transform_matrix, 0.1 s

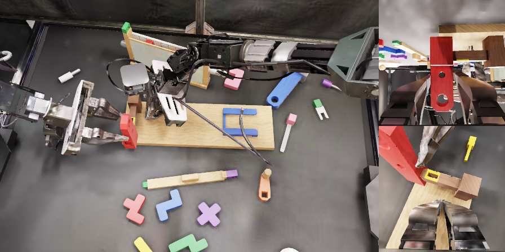R 161 92 27, -23 52 -82, 92 39 -1, 0. L 100 127 79, 5 -87 -49, 100 5 2, 33. Camera -168 -42 699, 42 5 -90, 11 -99 -1
right matrix: -0.315 0.921 -0.229 0.161 0.762 0.390 0.517 0.092 0.565 -0.012 -0.825 0.027; gripper: 0.000
left matrix: -0.006 0.999 0.052 0.100 0.489 0.048 -0.871 0.127 -0.872 0.020 -0.488 0.079; gripper: 0.033

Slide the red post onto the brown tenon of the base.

right matrix: -0.322 0.918 -0.233 0.159 0.760 0.397 0.515 0.090 0.565 -0.011 -0.825 0.032
left matrix: -0.019 0.997 0.074 0.106 0.488 0.074 -0.869 0.125 -0.872 0.019 -0.488 0.080; gripper: 0.000
